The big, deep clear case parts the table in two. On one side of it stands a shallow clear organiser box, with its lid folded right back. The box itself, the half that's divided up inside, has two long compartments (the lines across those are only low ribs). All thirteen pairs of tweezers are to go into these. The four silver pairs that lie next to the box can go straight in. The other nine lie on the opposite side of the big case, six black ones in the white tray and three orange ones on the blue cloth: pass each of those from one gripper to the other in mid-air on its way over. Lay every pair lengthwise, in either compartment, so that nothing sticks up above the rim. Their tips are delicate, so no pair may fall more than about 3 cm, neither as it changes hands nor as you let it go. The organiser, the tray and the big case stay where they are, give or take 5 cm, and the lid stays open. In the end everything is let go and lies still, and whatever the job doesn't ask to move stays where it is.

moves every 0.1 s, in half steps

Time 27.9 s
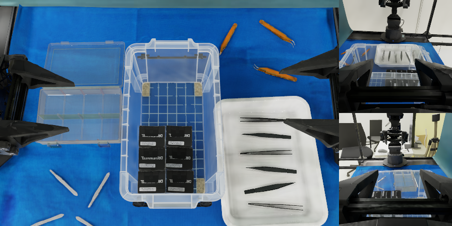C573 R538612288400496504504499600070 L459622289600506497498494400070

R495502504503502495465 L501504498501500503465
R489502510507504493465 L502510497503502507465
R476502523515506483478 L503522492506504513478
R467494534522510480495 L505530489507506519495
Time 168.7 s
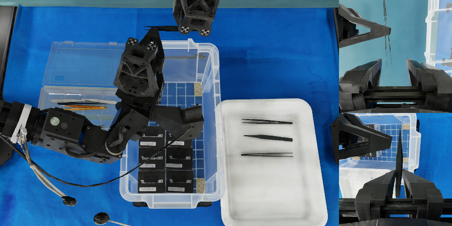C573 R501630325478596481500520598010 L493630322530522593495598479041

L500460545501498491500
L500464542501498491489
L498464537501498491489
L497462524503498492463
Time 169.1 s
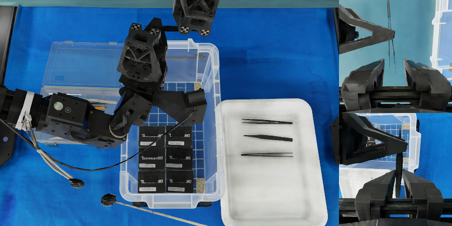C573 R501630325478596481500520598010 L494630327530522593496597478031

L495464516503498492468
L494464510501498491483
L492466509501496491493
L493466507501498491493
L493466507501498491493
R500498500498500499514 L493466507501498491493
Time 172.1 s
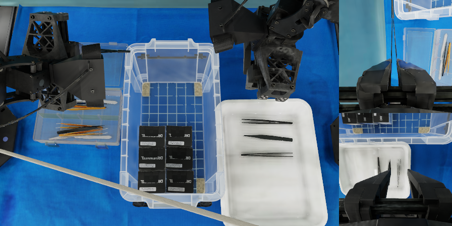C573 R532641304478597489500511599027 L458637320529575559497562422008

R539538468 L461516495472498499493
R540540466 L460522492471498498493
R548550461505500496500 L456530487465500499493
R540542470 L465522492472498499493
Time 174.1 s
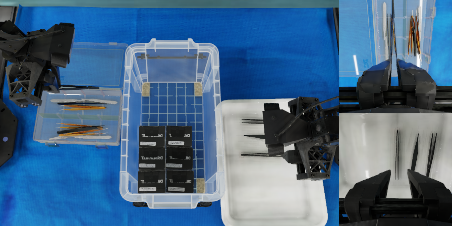C573 R554673281476597499499500600027 L438668313527595486496487401008

R516536501503500492500 L497526498494498499493
R515532502503500492500 L497520498
R515530502501498494500 L497520498496500500493
R515528502501498494500 L497518498494500499493
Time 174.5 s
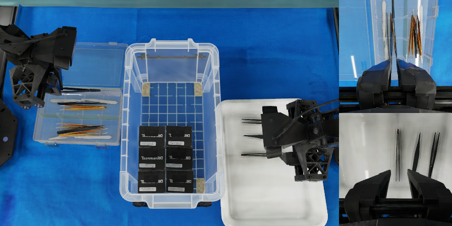C573 R554676281476597499499500600027 L438672313527595484496484401008

R517530503501500494500 L497518498494498499493
R515528502501500494500 L497514498
R517524503503498492500 L498508496
R515518502501498494500 L497504498
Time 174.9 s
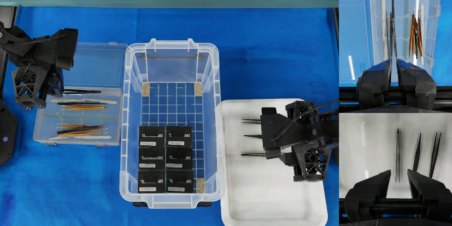C573 R554678281476597499499500600027 L438674313527595483497483402008

R515518502501500494500
R515516502501500494500
R515516502501498494500
R513516501501500494500
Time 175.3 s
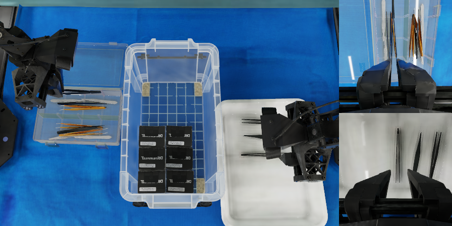C573 R554678281476597499499500600027 L438674313527595482497483402008

R515516502501500494500
R515516502501498494500
R515516502501498494500
R515516502501500494500
R515518502503500492500
R515516502503498492500
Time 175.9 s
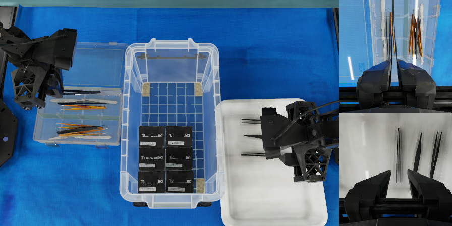C573 R554678280476597499499501600027 L438674313528594482497482402008

R515516502501498494500
R514514504501498494500
R514516504501500494500
R514528504501500494500 L498508499
R518544504501500494500 L499514497
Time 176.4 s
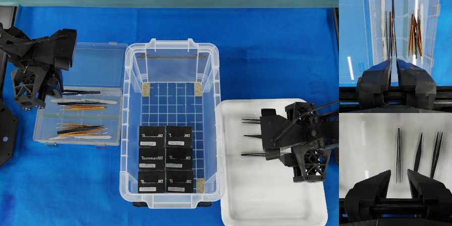C573 R554679280476597499499500600027 L438675312528594482497482402008

R521564504501500494500 L498528496
R521576504501500494500 L497538493
R520570503501500494500 L498542492
R518560502501500494500 L499542490
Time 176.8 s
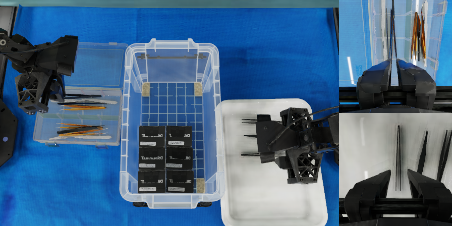C573 R555689280476597499499500600027 L437681312528594483498482402008

R518544502501500494500 L501538491
R520534503501500494500 L499536490
R521526504503498492496 L501530491
R521524504503498492500 L501526491
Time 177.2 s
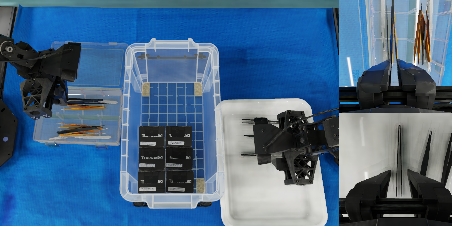C573 R554692280476597500499500600025 L437686312529594483499483402008

R520520503501500494491 L500522488
R522522502501500494493 L500518488
R523522500501500491489 L499514490
R529520502502500489492 L500510493
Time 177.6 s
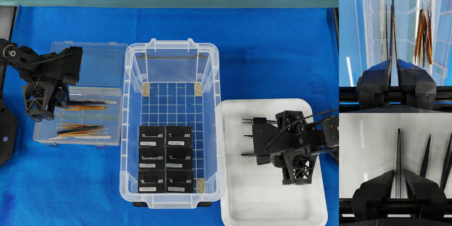C573 R553692280474597500499500600013 L437689311529594483499483402008

R529518502501500491486 L499506494499504502514
R529520502501500491489 L499506494499504502507
R528520504501498491494 L500504493
R529520502502498489494 L500504496
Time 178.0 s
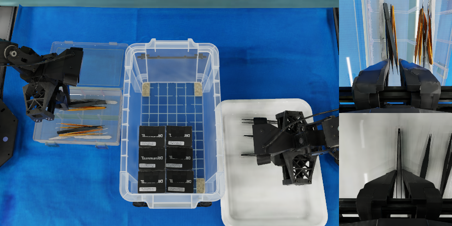C573 R553692280474597500499500600008 L437689311528594482498482402015

R528520504502500489494 L500504496
R530520505502500489494 L499502494
R528520504502500489494 L500502496
R528508504502500489494 L499488497
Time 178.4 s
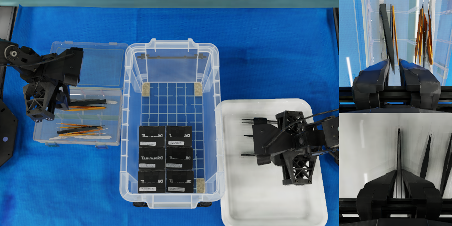C573 R553692280474597500499500600008 L437689311528594482498482402015

R528496504502500489494 L500472500
R528468504501498491494 L504434505503502499500
R518440502 L509402512506502499500
R508420505 L515402514523502498527
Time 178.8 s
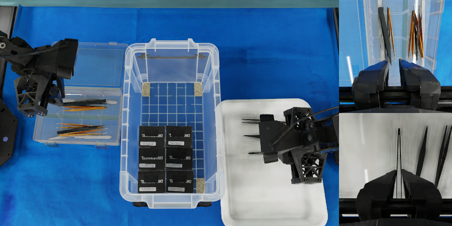C573 R557684280477597500498500600008 L437678311528595484498484401020

R501414510498500496494 L519414512536502499527
R494412517 L530426505544504497516
R490414524495502497494 L535430505546506498500
R481416531494502499494 L541434506547506496500
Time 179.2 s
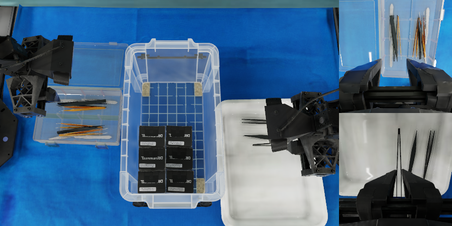C573 R555668283478597497497502600008 L440666312527596507500507400041

R478420536493504496494 L546434510547506496500
R471426543495504497494 L550434510547506496500
R465428544494502499494 L555434510550506496500
R460438548493502496494 L556440509547504496500
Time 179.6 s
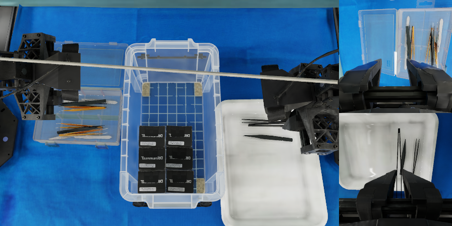C573 R549653289477597494498506600008 L446656313527591532499533406041

R460448548493502496494 L555446506544504497500
R470466538495502497494 L543458506533504497500
R467470541495502497494 L545458504533504497500
R460468546495502497494 L548454506535502496500
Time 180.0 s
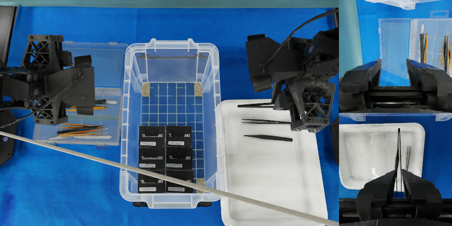C573 R543645296477597491498509600008 L452650315527583550498552415041

R466474543495502497494 L546458502531502496500
R464476543495502497494 L548458502532504494500
R454474547495502497494 L552456504535502493500
R463480541 L544462501529502495500
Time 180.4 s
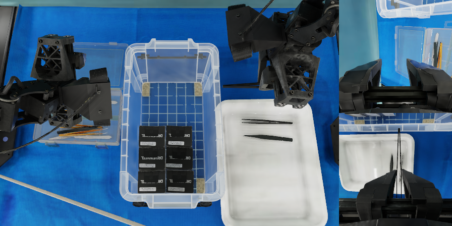C573 R536640303478597489499511599008 L458645316527573562498565424041

R461482544495502497494 L547460501532502494500
R452480548494500499494 L554456503536502494500
R459484543494502499494 L549462500530504493500
R456486544494502499494 L549460500530504493500
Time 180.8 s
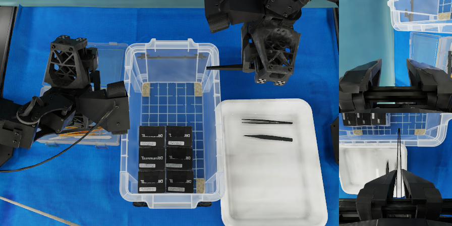C573 R528636310478597486499514599008 L465640317527560575497579439041

R450484547494500499494 L554458503535502493500
R459488540 L548462499530502493500
R455488542496502500494 L550462498533502492500
R445488546494502499494 L556458502536502492500
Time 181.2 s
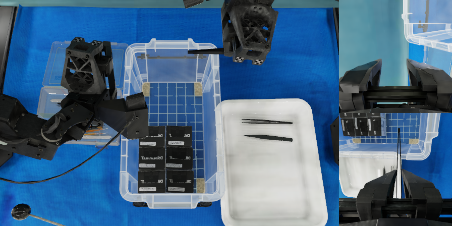C573 R519633317478596483499517599008 L472636318527545585496589454041

R455492538 L549464500529504492500
R454494535 L549464500529504492500
R449494532496500500494 L552464499530504490500
R452494529 L549464500530502490500
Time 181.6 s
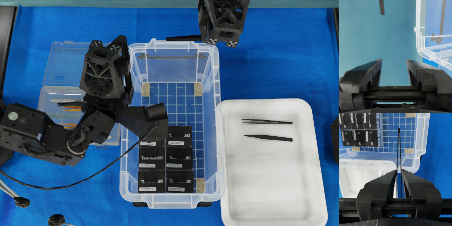C573 R510631322479596481499519598008 L479633320528530591496595470041

R463496522 L547468501521502492500
R473496516 L544470501512502491500
R476500511 L538472503508502491500
R481498507 L532472506507502493500
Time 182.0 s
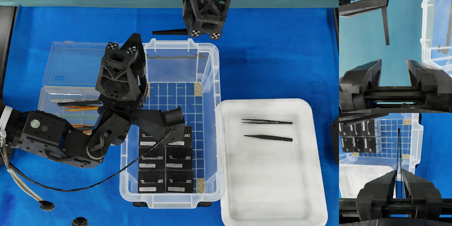C573 R505631325478596481499520598008 L485632320529524593496597476041

R485498505 L527474505507502493500
R488500504 L524476503505502492500
R489500503 L524478503504502493500
R488500500 L525478506503500492500
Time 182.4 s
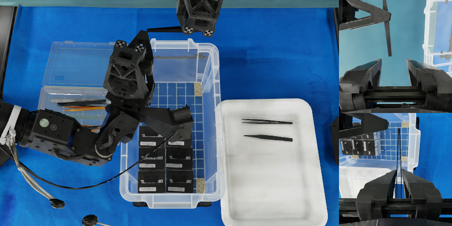C573 R503631326478596481500520598008 L488631321529523593496597478041

R488498497 L525480506503500492500
R490498496 L520478503503502492500
R497500498 L513480501503502492500
L510478499503502492500
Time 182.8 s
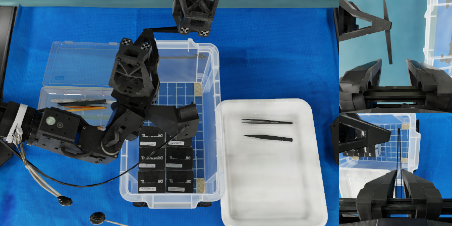C573 R501631326478596481500520598008 L490631321529523593496597477041

L507478500504502493500
L507478500504500493500
L507478500503502492500
L507478500503500492500
L507478500503500492500
L507480500503500492500
L506480499503502492500
L506480499503502492500
L506480499503502492500
L506480499503502492500
L504480500503500492500
L504480500503500492500
L507478507503500492500
L511478516503500492500
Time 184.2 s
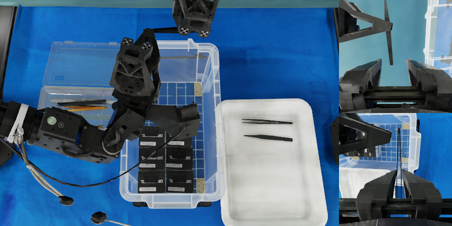C573 R501631325479596480500520598008 L491631322529523593497597477041

L516476527503502492500
L519478533504502493500
L518476528504502493489
L517478522503500492489
